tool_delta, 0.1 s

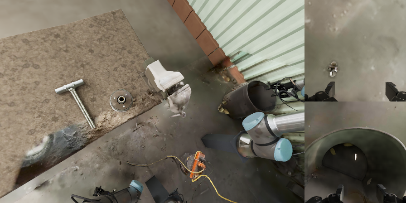R 1137 728 278, 0 100 0, -68 0 74, 60. L -42 1062 -408, -2 100 0, -92 -2 40, 88. Camera 1128, 25 95 20, 97 -26 0

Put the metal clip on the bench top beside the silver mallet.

R500500500500500500501 L517438532502499510500
